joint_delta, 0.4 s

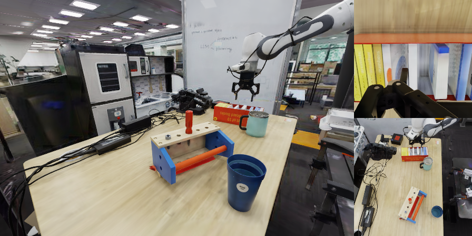R joints 94 -64 -111 -103 -67 114 -89, 555 -307 135, -1 0 -100, -100 -9 1, 82. Camera 313 604 342, 60 -72 -34, -77 -64 -1

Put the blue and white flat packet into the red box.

R454568595496582405471506
